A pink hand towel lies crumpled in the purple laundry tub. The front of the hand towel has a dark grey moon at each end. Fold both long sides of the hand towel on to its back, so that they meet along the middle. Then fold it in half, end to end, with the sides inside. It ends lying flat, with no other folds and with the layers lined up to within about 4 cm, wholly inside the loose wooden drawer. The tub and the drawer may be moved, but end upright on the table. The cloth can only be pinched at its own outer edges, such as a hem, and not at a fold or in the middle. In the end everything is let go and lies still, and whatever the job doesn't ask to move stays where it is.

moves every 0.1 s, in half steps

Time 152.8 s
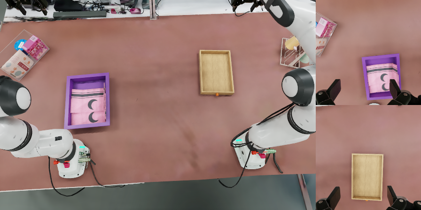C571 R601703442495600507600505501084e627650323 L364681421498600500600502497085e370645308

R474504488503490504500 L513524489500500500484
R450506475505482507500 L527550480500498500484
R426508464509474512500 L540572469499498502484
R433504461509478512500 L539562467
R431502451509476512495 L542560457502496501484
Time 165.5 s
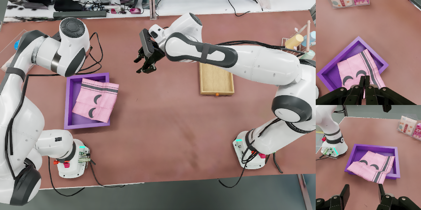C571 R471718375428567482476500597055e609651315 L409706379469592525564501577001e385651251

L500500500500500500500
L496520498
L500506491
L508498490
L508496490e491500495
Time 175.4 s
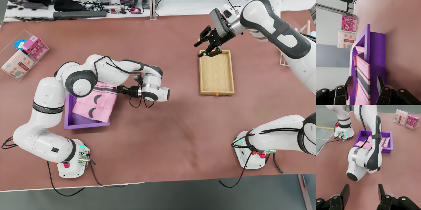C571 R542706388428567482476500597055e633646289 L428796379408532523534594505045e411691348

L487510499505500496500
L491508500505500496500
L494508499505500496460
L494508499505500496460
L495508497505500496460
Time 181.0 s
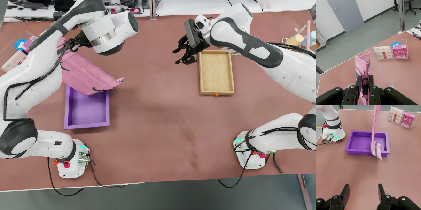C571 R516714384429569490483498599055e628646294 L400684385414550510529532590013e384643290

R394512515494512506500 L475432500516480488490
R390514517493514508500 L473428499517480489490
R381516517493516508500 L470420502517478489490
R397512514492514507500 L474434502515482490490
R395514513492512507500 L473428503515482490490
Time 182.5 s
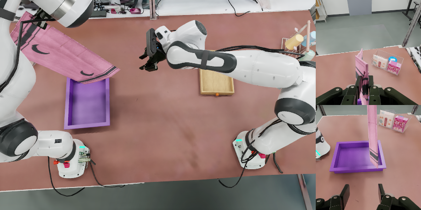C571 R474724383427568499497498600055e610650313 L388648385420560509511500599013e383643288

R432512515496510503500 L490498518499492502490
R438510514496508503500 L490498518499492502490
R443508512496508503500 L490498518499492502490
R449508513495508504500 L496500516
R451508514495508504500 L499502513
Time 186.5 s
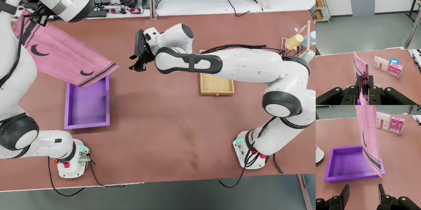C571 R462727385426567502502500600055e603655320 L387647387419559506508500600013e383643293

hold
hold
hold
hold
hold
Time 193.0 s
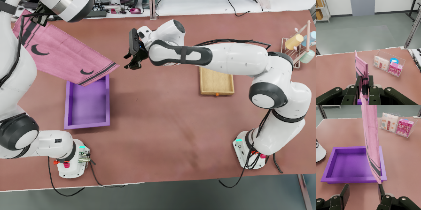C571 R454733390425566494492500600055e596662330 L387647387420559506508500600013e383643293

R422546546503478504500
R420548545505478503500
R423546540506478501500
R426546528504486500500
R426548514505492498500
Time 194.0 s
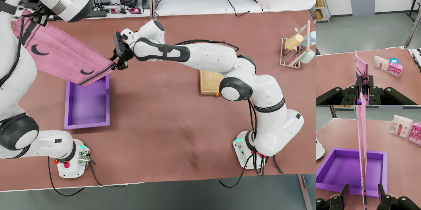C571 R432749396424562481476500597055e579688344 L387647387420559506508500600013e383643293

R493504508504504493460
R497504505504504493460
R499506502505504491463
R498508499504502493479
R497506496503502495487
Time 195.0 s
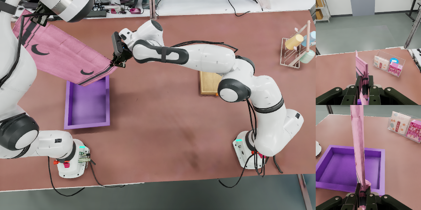C571 R432749397425565484478499597013e578689344 L387647387420559506508500600013e383643293

hold
R525490509500502496490 L506504510498500495490
R553480520500504488490 L512508520499502490490
R578470529501504482490 L515512531499502486490
R572472519500502484490 L513512530498500487490
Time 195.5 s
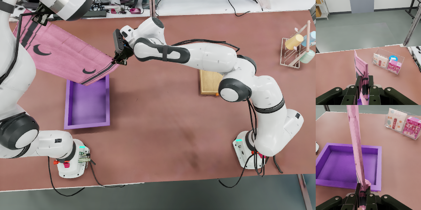C571 R435747401428568486480499598013e579687343 L388648388422562507508500600013e383644294

R584468514498502483490 L515514535499500486490
R593470510499502481490 L519518540498500483490
R605472512499502477490 L522520544496500482490
R588480505499502481490 L517514535497500485490
R593476505499502481490 L519516536497500485490
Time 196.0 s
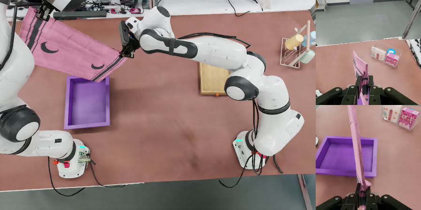C571 R447741407434574488482500598013e584680343 L390650393427568507509500600013e383644299

R597478505498504478490 L523520538498500483490
R607476509499504477490 L526522539496500482490
R588480502499502481490 L523518533496500486490
R591478504499502481490 L525524537497500485490
R596478505498502478490 L531530540496500482490
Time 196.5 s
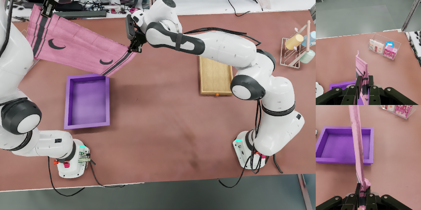C571 R460737412442581491485501599013e589675341 L392653398434575506508500600013e383645305

R607476509497504476490 L536534543497500480490
R586480501498504483490 L528526536497500485490
R589478503498504483490 L531530540497500485490
R594478504498504478490 L536534543496502482490
R606476506497504476490 L542542548497502480490
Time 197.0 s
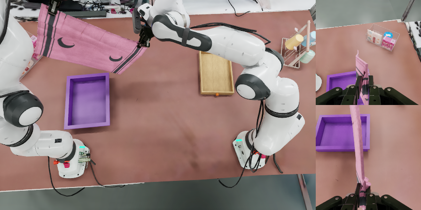C571 R473733416451587493489502599013e592671340 L396658404441581505509500600013e383647311

R584480501497502480490 L533534539497502485490
R585476503498502483490 L533536539497500485490
R588476505497502480490 L537540541496500482490
R599474511498504478490 L541546545495500479490
R577478506498502483490 L533538536497500485490
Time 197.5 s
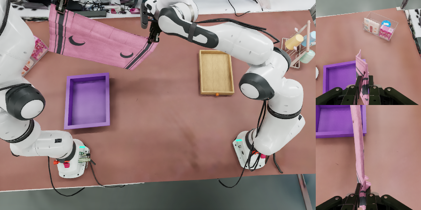C571 R487729420462592495493503600013e596668339 L401664410450586505509500600013e383649316

R579476507498502483490 L536548543496500482490
R583478507498504478490 L542558548497500480490
R588480510498504478490 L543562551497500480490
R590478511496504477490 L542570553495500479490
R590480511496504477490 L543576555495500479490
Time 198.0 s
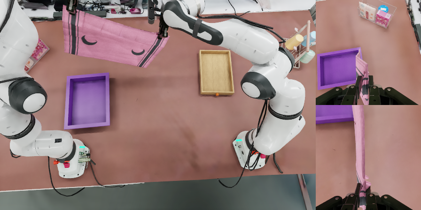C571 R500727424473596497497502600013e597667339 L408672417459591505509499600013e383651321

R590480511497504476490 L543580555495500479490
R564486503497502485490 L529560539494500485490
R560488503497502485490 L530562537494500485490
R566492504496502482490 L534566537495500484490
R578492508498502478490 L540574543496500482490
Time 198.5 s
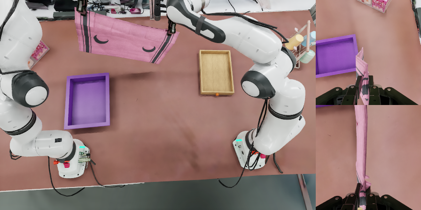C571 R514725429487599498501502600013e598667339 L416685427472596503509499600013e382654327

R559494505497500485490 L527560531497500489490
R552496506496502486490 L528568529497500489490
R552500506496502486490 L532574529495500488490
R557502508495502484490 L538582535496502486490
R541504504495500488490 L528566524496502491490
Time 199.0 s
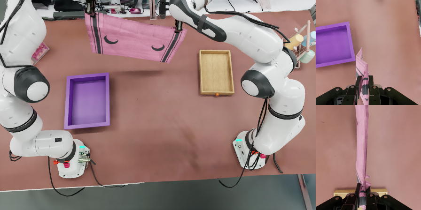C571 R524724432497600499505501600013e598667340 L422695434481598503509499600013e381657331

R541506504495500488490 L529572525496500491490
R543506505496500486490 L532576524494500490490
R551508507495502484490 L538584530495500488490
R537506504495500488490 L530568521496502491490
R537506504495500488490 L530572524496502491490
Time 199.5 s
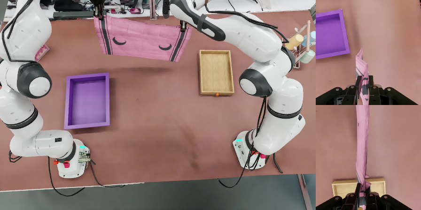C571 R531725434506600500507500600013e598669342 L428707439488599502509499600013e380660335

R540508506496500486490 L535576524495502488490
R545508506495500484490 L537578525495502488490
R537508504495500488490 L531568519496500491490
R531506501495500488490 L527564517495500493490
R528506499496500491490 L525556513495502493490
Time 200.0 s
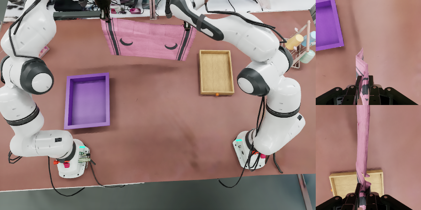C571 R538726437514599500510499600013e597670343 L433717445495600502509499600013e380663340

R526504498496498491490 L524550511497502494490
R523504496495498493490 L523546508497502494490
R519504494495498493490 L521542507496502495490
R517502493494498494490 L519536503
R515502494494498494490 L517534502496502498490
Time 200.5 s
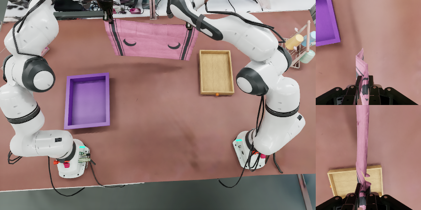C571 R541727438518598500511498599013e597671344 L436723447498600501509499600013e380665342

R515502494496498495490 L519532503
R515502494496498495490 L520530502497502496490
R514504492496496495490 L520532502
R512502491496496495490 L516528500
R508502489495496497490 L514524496
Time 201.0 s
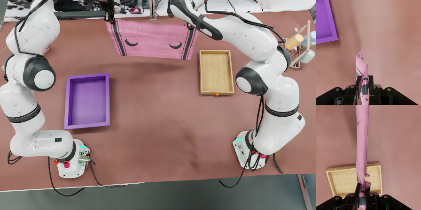C571 R543727439520598500512498599013e596672344 L437725449500600501509499600013e380666343

R507502488495496497490 L510520494
R507502488495496497490 L510516494
R507502488495496497490 L510516494
R506502489494496499490 L510516494
R504502493 L506512494
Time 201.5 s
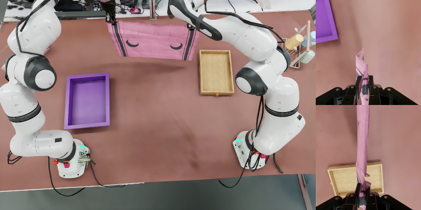C571 R544727438521598499512499599013e596672344 L439727448500600500510500600013e380667344

L502506496
hold
hold
hold
hold
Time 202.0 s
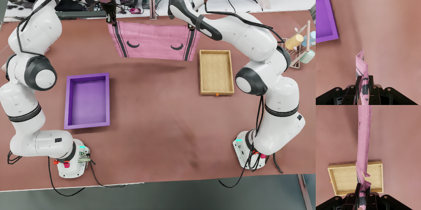C571 R544727438522598498510500600013e596672344 L439728448500600500510500599013e380667344

hold
hold
L497498501
L497498501
L496498500
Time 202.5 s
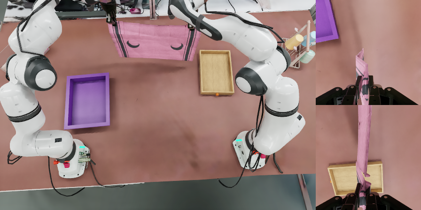C571 R544727438522598498510500600013e596672344 L439728448500600500510500599013e380667344

L496498500
L496498500
L497498501
hold
hold
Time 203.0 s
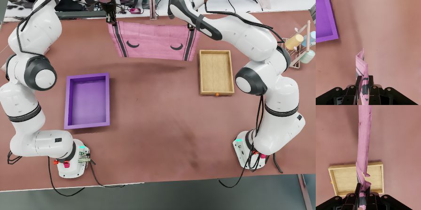C571 R544727437521598498510500600013e596672344 L439727448500600500510500600013e380667344

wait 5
R498524483503500499490 L496524482
R496548466 L494550465503500499490
R494568453 L492568452
R495572431510502499490 L487574431506500501490
R498564412514502499490 L485570414507498499490
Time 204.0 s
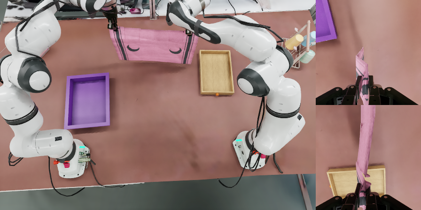C571 R541737435521598498509500600013e597669341 L439736444501600503511497599013e377663339

R504554402517502498490 L485564407510498499490
R509550396518500496490 L480560403512498500490
R516550397519500494490 L477558401513496501490
R519552403521500495490 L478556403512496500490
R519556408522498494490 L479556406512496500490
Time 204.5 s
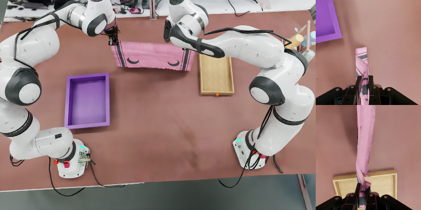C571 R538748419520598503511495599013e602660330 L438748429501600509511490599013e376652325

R520558410522498494490 L479556409513496498490
R519556412523498495490 L481554414513496498490
R517558416521498495490 L482554417513496498490
R514558416518498496490 L482554420510496499490
R514558421515496497490 L484552425507496499490
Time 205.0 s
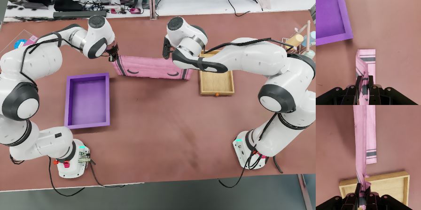C571 R538760405521597509512489599013e605655323 L436761415501599515511485598013e378647312

R512560424514496496490 L488554427505496498490
R511564426513496498490 L490556431
R510562428513496498490 L493556434
R509566430508496498490 L496560436499498497490
R510568432505496498490 L497562439495498497490
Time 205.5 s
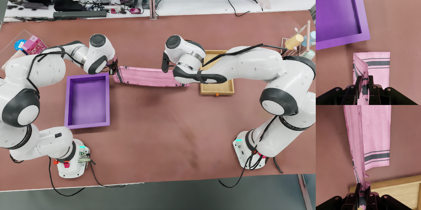C571 R537773393522597509512489599013e604655321 L434774402501599515511485598013e380646308

R508568436503496499490 L499560443494498499490
R506574439495496502490 L506566448488498498490
R500584441487496502490 L510574453480498498490
R497588443482498504490 L516580459478500499490
R495578459469498506490 L519574478466500500490
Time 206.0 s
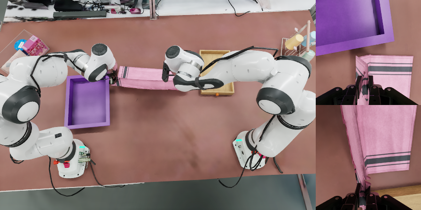C571 R537786383523597501512496599013e602657323 L432786391499600505510495599013e379647313

R497566476459496507490 L518564496456500501490
R498544504452496508490 L521546523449500502490
R500528521449496506490 L523532545444502501490
R495522529446498507490 L527532556443504501490
R491524529446498507490 L527536558441504500490
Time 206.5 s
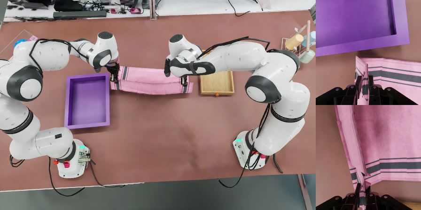C571 R539792384519595474511524596013e599663334 L432791391496597477507523597013e374655330

R489534528446498507490 L528546557441504500490
R487544527446496507490 L527556556441504500490
R486552526444496506490 L527564554441504500490
R485556528444498506490 L526568553443504501490
R482544520460498506490 L524558543459504500490
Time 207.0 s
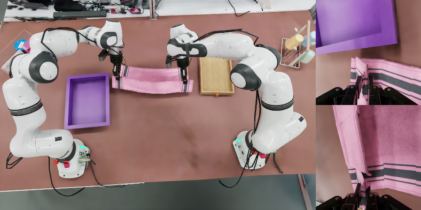C571 R540799391515579441509559580013e595683353 L433797399494581442506558581013e375679354

R482530513477500504490 L524544531474502497490
R483512502490498501523 L519528520488504498524
R483494493497498501523 L511510513494504499524
R488486489499498502523 L506500510498506499524
R492488489500498500513 L503500506498506499514
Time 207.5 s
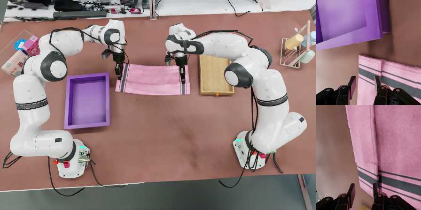C571 R538803393514575435508564576036e593693359 L435801401495577436506564577036e378691360

R500492488 L503506504
R504494493 L502510501
R507496495 L503510499
R508498498 L503508499
R508500498 L501504498
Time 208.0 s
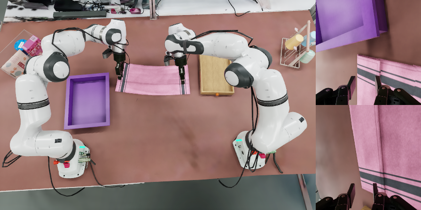C571 R537802392514575435507565576036e593692359 L435802402493576436508564576037e380692360

R506500497
R506502497
R505502498 L500496500
R499478527 L504472525
R493456553 L507448549
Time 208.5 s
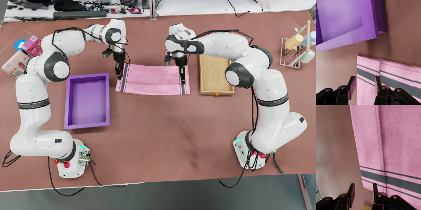C571 R538800392514574435508565576036e594691358 L435800403493576436508565576037e380692360

R493454579517500502500 L515448572517498498500
R495464596534502505500 L524462586532498495500
R499480602546504507500 L525480587543500496500
R503490602552504508500 L522488589551502498500
R511494600555504507500 L516488591556504501500
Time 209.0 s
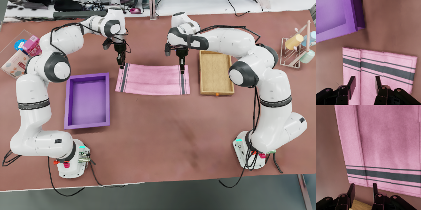C571 R536794409508588452508547588036e596686357 L441795420499588452509548587037e381690359

R517494598556502506500 L511488588558504502500
R519494590554502505500 L505488578555502503500
R518494580548502504500 L500488566550500505500
R516496566539502503500 L496490553543500505500
R512498545527500501500 L491492529529498505500
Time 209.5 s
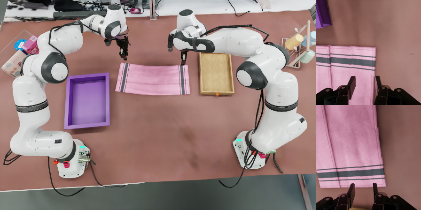C571 R538793424502598478509522597036e600677351 L444793436501597478511522597037e382685356

R510500540525500500500 L491494520525498505500
R507500541523500499500 L491494520524498506500e506462476
R507500541523500499500 L491494520524498506500e508464477
R507498538520500497500 L493492517521498507500
R506498535519500499500 L493490512519498506500
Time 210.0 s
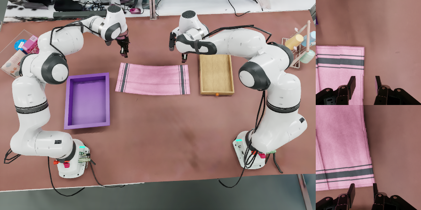C571 R539792429500599489510511599036e601674350 L445793441502599489511511599037e383682355

R504498534517500498500 L492490511519498506500
R505498532517500498500 L492492511518498505500
R505496532517500498500 L490492510518498505500
R503496527515500497500 L490492506515496506500
R505498521511498497500 L489492499513496505500
